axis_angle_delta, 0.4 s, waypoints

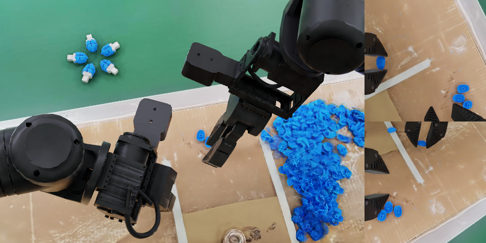R 352 -65 59, -17 37 -91, 86 -40 -33, 36. L 287 59 47, 0 0 -100, -46 -89 0, 23. Camera 151 31 768, 35 -7 -93, -19 -98 0

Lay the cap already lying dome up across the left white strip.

right position: 3.0 -1.6 -0.5; rotation: -0.62 0.52 -0.59 6.1; gripper: 3.7
left position: -3.2 -2.5 -1.1; rotation: -0.04 0.03 1.00 11.5; gripper: 1.6
